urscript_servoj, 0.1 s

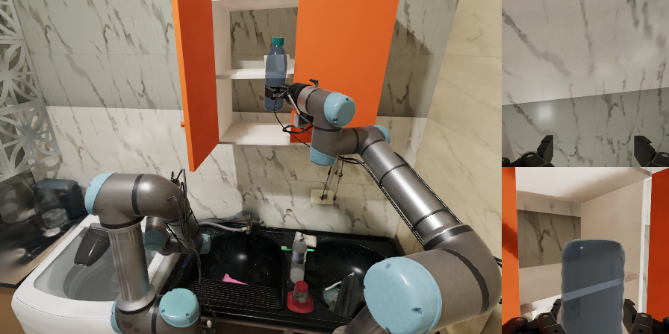R joints 113 -108 86 -162 -78 1, 377 56 871, 82 57 6, -57 82 0, 66. L joints 95 -84 143 -268 -81 2, 406 527 507, 84 24 48, -25 97 -5, 88. Camera -545 1 996, 90 14 -41, 15 -99 0
servoj([1.9699, -1.8817, 1.5006, -2.8242, -1.3670, 0.0138]) # right
rq_move(63) # right
servoj([1.6665, -1.4742, 2.5036, -4.6835, -1.4133, 0.0398]) # left
rq_move(0) # left

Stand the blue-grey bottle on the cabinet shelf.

servoj([2.0829, -1.7065, 1.1667, -2.6220, -1.4855, -0.0020]) # right
rq_move(180) # right
